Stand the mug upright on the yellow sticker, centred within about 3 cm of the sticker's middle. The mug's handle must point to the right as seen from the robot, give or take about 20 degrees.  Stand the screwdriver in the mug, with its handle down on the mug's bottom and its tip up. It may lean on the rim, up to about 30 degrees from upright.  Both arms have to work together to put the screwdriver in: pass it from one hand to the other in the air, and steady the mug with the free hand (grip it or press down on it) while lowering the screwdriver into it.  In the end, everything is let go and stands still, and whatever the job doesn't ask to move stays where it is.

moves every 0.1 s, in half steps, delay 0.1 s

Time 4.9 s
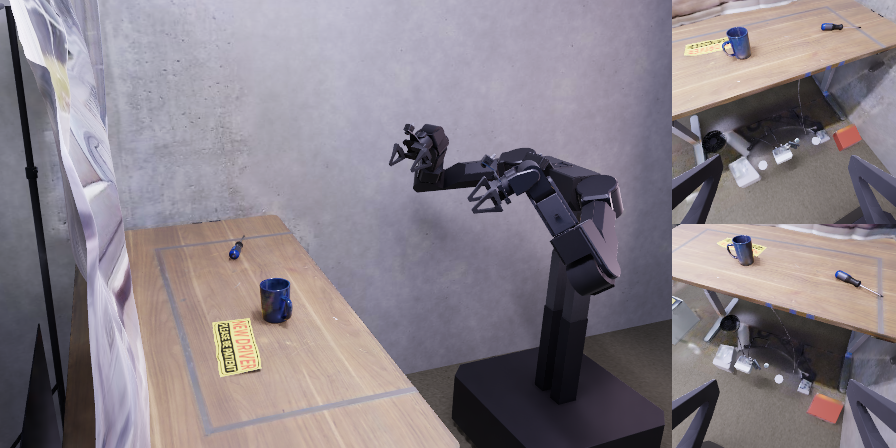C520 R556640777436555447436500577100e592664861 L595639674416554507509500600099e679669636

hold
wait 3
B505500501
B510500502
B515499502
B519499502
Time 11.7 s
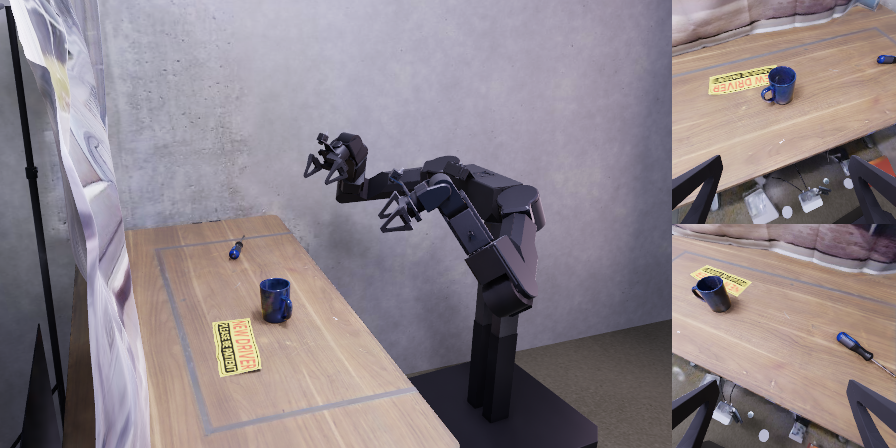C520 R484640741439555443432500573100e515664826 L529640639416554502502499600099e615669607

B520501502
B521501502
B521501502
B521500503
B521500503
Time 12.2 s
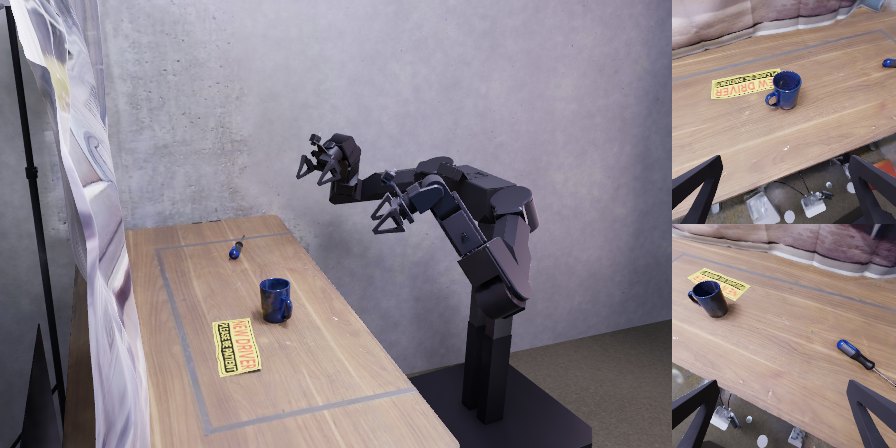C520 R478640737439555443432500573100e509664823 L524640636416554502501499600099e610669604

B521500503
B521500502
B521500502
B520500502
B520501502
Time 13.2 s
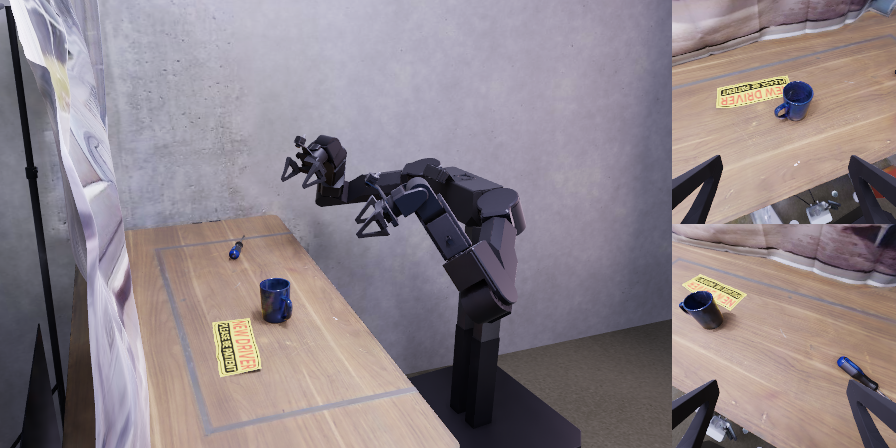C520 R467640730440555442431500572100e497664816 L514640630416554501500499600099e600669599

B521500502
B521500502
B520500502
B520501503
B520501503
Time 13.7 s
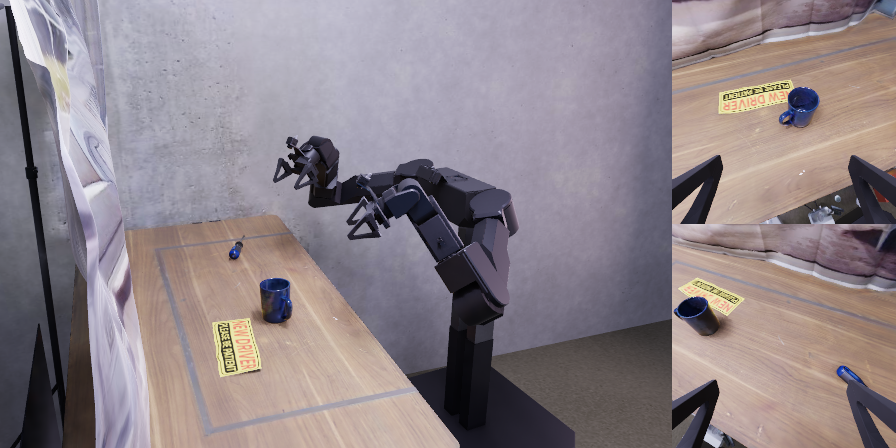C520 R461640727440555442431500572100e490664813 L508640627416554500500499600099e595669596

B520501503
B521500503
B521500502
B521500502
B521500502
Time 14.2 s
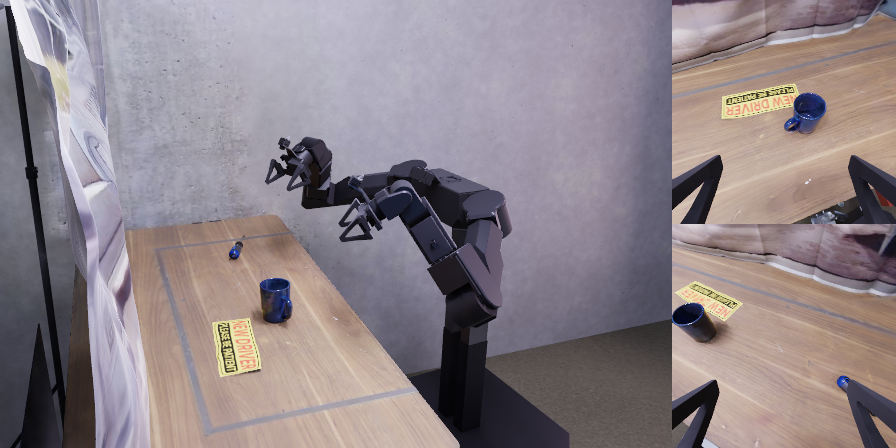C520 R455640724440555442430500571100e484664810 L503640624416554500499499600099e590669594

B521500502
B520501503
B520501503
B520501503
B520500502
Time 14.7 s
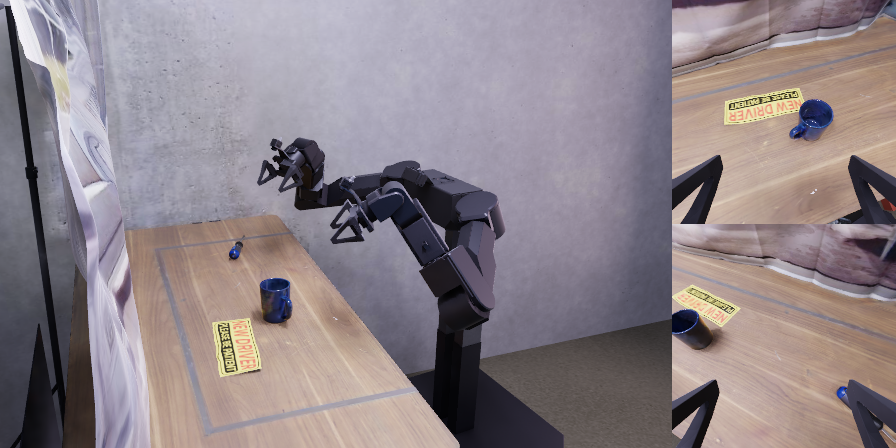C520 R449640720441555441430500571100e478664807 L498640620416554499499499600099e585669591

B521500502
B521500502
B521500502
B521500503
B521500503
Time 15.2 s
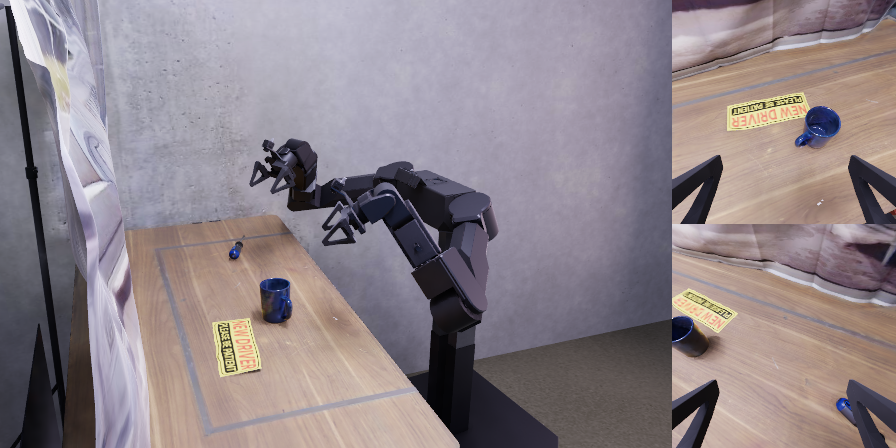C520 R444640717441555441429500571100e472664803 L492640617416554499498499600099e580669588

B520500503
B520501502
B520501502
B520501502
B521500502
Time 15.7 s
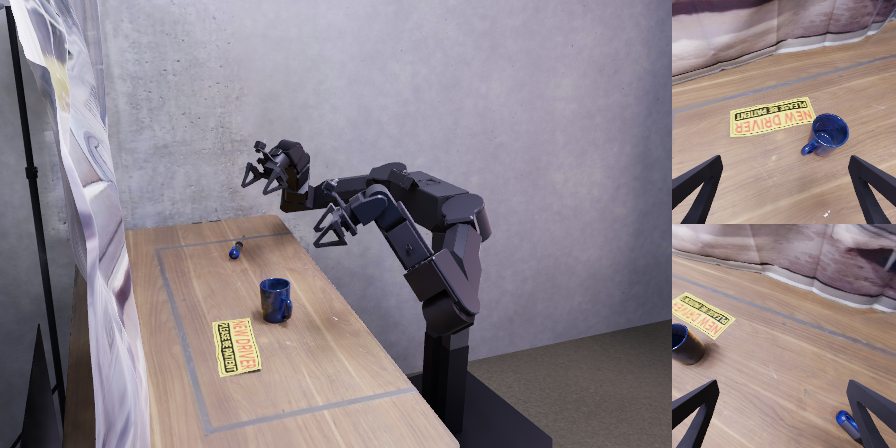C520 R438640713441555441429500570100e466664800 L487640614416554498498499600099e575669585

B521500502
B521500503
B521500503
B521500503
B521500502
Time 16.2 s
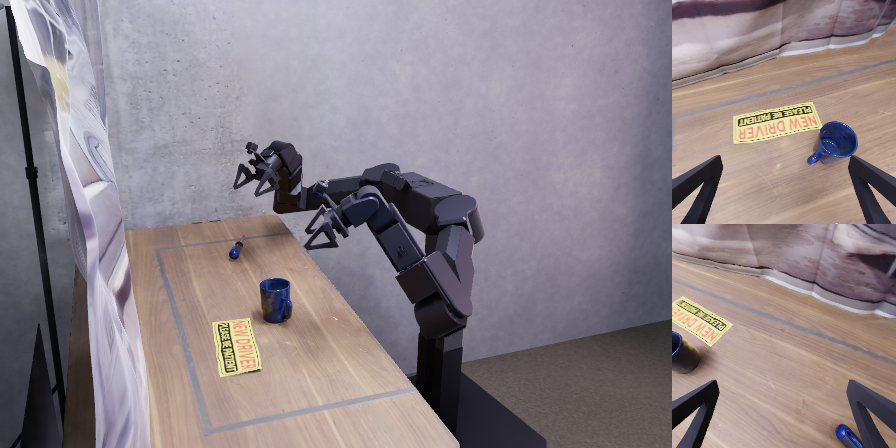C520 R432640709442555440429500570100e460664796 L482640611416554498497499600099e570669582

B521501502
B520501502
B520501501
B517499503
B512499502
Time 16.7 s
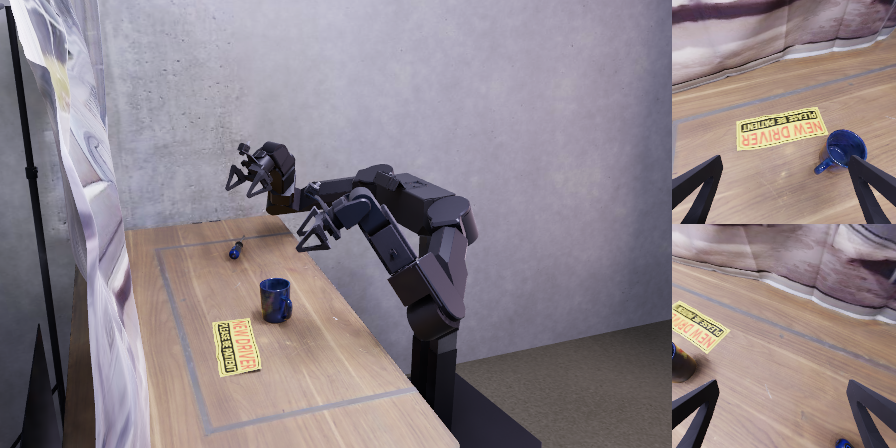C520 R427640706442555440428500570100e454664793 L477640607416554498497499600099e565669580

B507500501
hold
hold
hold
hold
R499508506504498497466 L497502505497510496500
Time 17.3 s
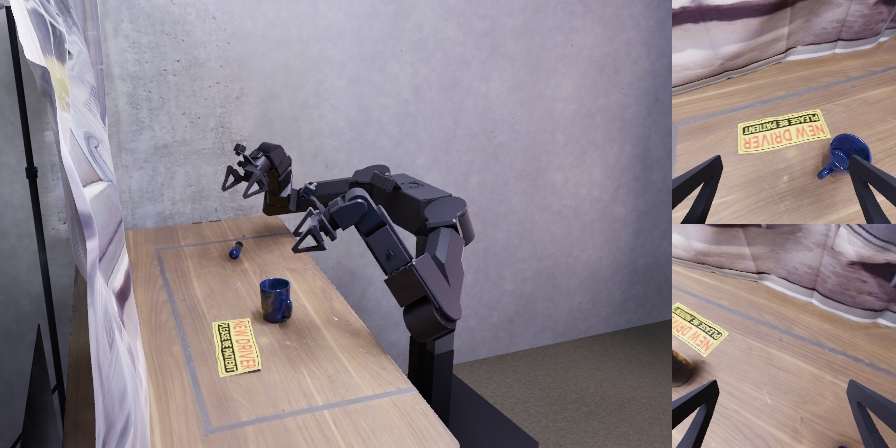C520 R425640705442555440428500570100e452664792 L476640606416554497497499600099e564669578

R497514514509494496466 L495508509494518495500
R491524527515490492480e520472549 L492512512491526491500e521470490
R482528538519492490500e524462558 L491516513489530487500e524458488
R475528552522496491500 L490514502485526485500
R481524546518492491500 L487502511488530489500
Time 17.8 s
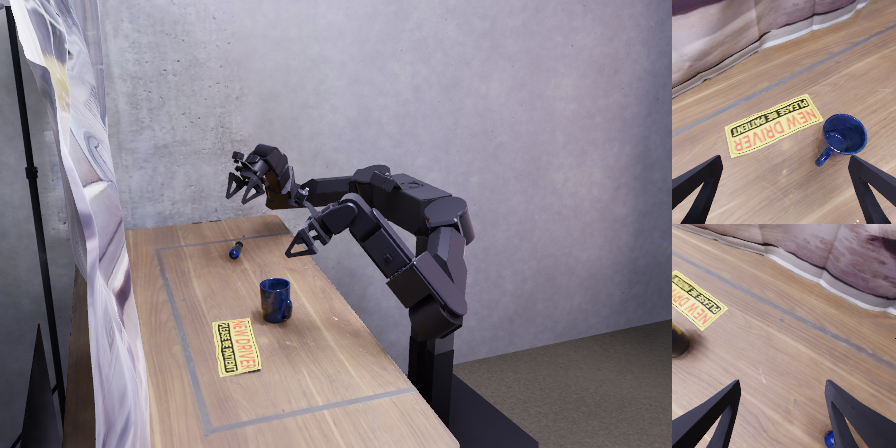C520 R425646708451566442421496562066e455660800 L474645611422562511519507598099e566665578

R479536550518492491500 L481514519489532487500e493460496
R478544556519492490500e537466560 L477516527490532488500e488454496
R478550561520492488500e539458559 L480516521486530488500
R471544568524496492500 L480516521488532489500
R477536558519492490500 L474516529488534489500e466460505
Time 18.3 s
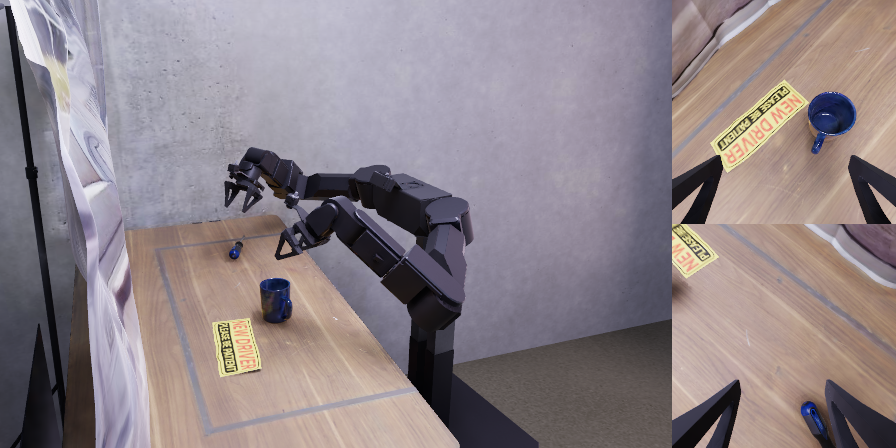C520 R423657719463579450414491550066e462655811 L471652616435572524548515586099e563659577

R480542552520490488500 L473514535488534489500e461448507
R477544558519494490500e524468528 L476512524486532488500
R479552559520494488500e524464528 L475514527489532487500
R478544565522494491500 L472520533489534487500e447458515
R477536558519492490500 L474516534488534489500e451446517
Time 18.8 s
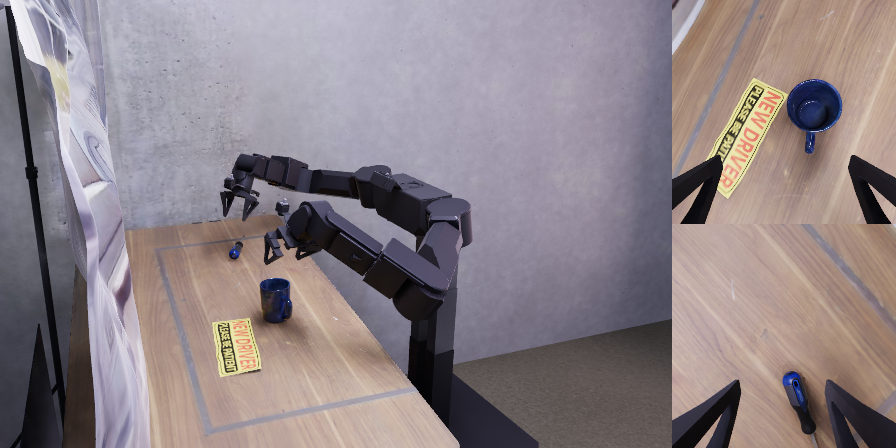C520 R420669731476589462407490536066e466650816 L466660624454582534575516564099e553652579

R480544555519492490500 L476516524486530488500
R479550554519494490500e508476506 L475520530489532487500
R483556550520492488500e504474505 L477530531489534487500
R483546545519494490500 L481524528488532489500e449448528
R486520527510498494500 L486508513491518495500e472444519
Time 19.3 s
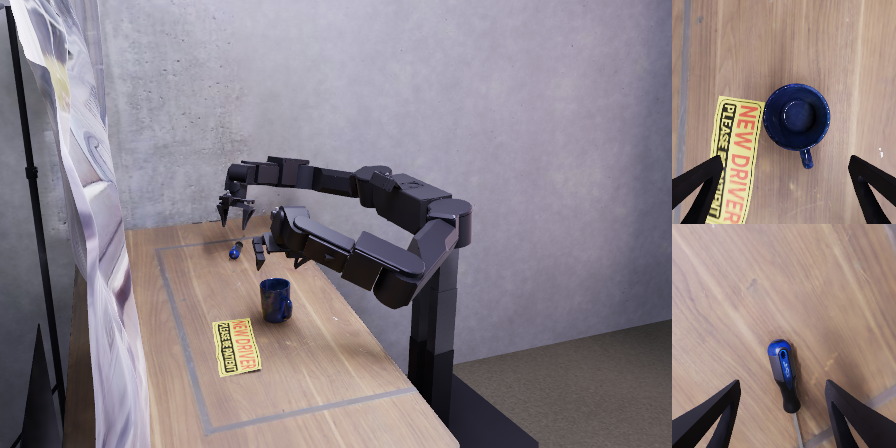C520 R417682742487596477403493523066e467647817 L463669631475590536593512536099e540646585

R490520520512496495500 L487504507489518494500
R492522516514492494500 L491510509488524492500
R492516512512494495500 L487510516490518493500
R493514505512494495500 L491504513492520494500e469446529
R496512500512492495500 L495498506491522495500e473436531
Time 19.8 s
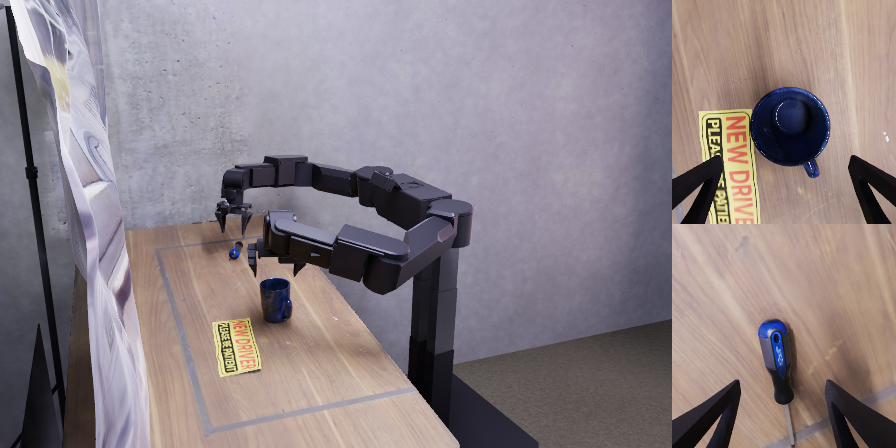C520 R416688747493599487402496517066e466643815 L462675634488594533598507516099e532639590

R494510499512492495500 L491498500487518495500
R493504496506496497500 L493496505495510497500
R492502498506498497500 L494500503493510496500
R495504497509494496500e489472478 L496500503493516496500e476452533
R495506497511492497500 L494500508491520495500e469444542
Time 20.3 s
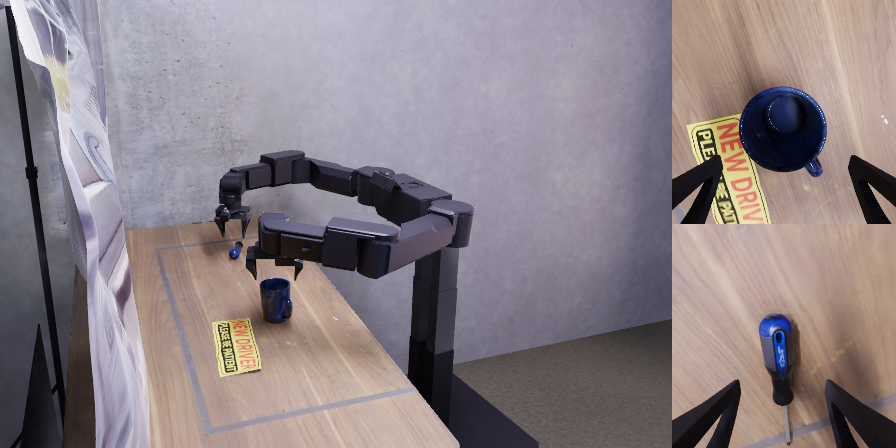C520 R416692748499600496401499511066e464639812 L462678635498595530600502501099e527631595

R496504495508494497500 L493494496484516496500
R495500497 L492490503494506499500
R494494499e497484492 L495492502
R493490496e499484493 L495486502
R495490497 L496486503
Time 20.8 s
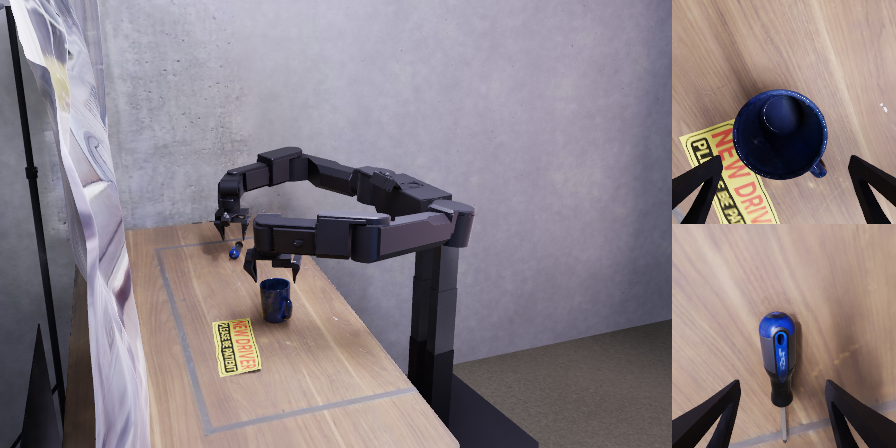C520 R416693748501600501400501507066e462636809 L462679635503597524600498492099e523625600

R497492494 L496486503
R497492494 L496486503
R496492495 L496488503
R496494498 L498492504
L498496504
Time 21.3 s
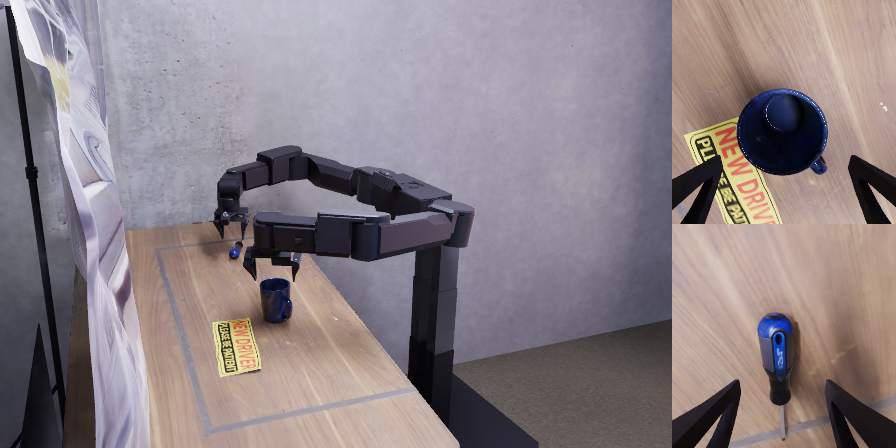C520 R416692747500600500400500507066e462635808 L461678635502597524600499492099e523625600

hold
hold
hold
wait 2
R505516498502494501500 L498520504502506501500
R513532498503488499500 L496538507502512501500
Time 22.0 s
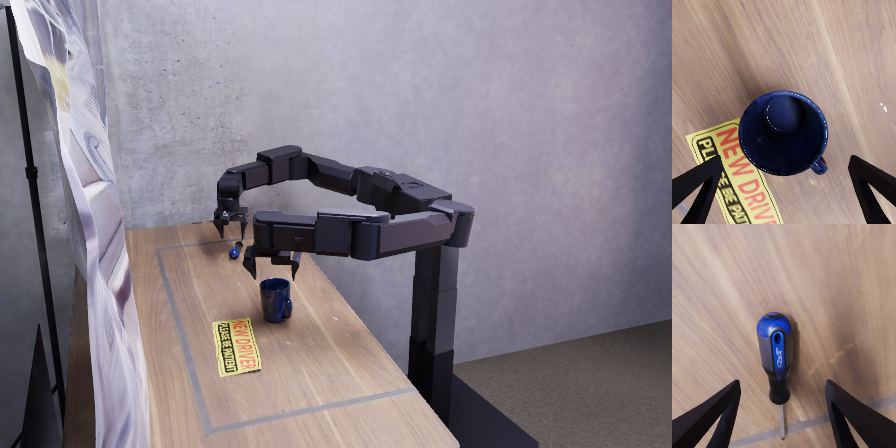C520 R415692747500600500400500507066e462634808 L461677635502597524600500491099e523625601

R512530499504490500500 L497536510503510499500
R512536499504496497500e497486489 L501546512503504495500e488522501
R510538498e495480488 L501538507e496514498
R507530504506496501500 L503532508
R507520499 L504534509
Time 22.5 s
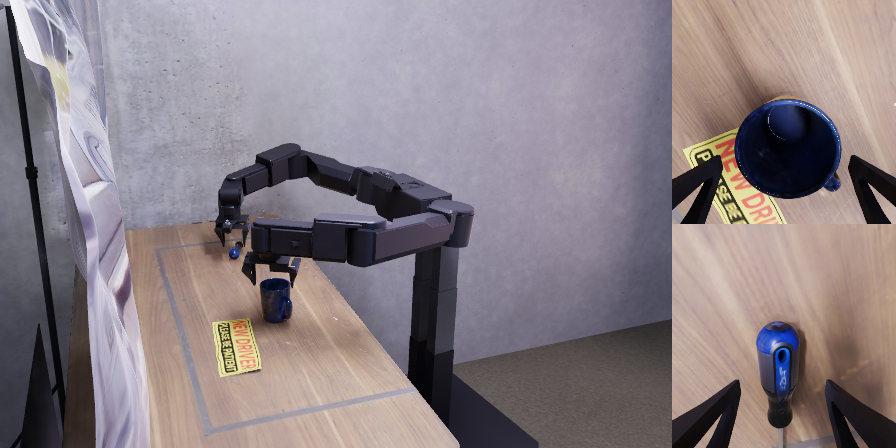C520 R416699747501600501400501503066e461633806 L460683637502597524599501487099e521628601

R508520497 L506536510
R510522498e496488491 L509532509
R511524501e497488489 L507526508e500512496
R507516504504496500500 L507526508e502510496
R505512496 L506524505
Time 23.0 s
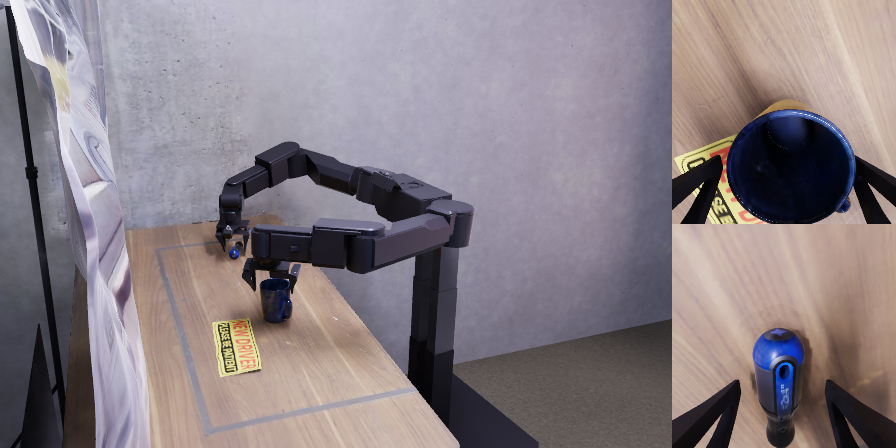C520 R417704748501600501400501503066e460632805 L460688638503597524599501487099e520632600

R505510496 L507522504
R505508498 L509520505
R507506499 L507514504
R507506499 L505512503
R507508499 L505512503
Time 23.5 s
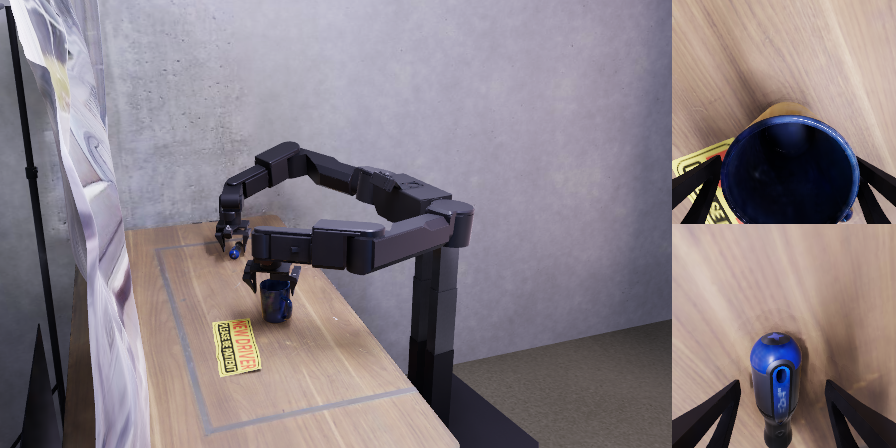C520 R416704747500600500400500503066e460632805 L460689638503597524599500487099e520632600

R507506499 L505512503
R507506499 L505510503
R504506500 L503506499
R502504501
hold
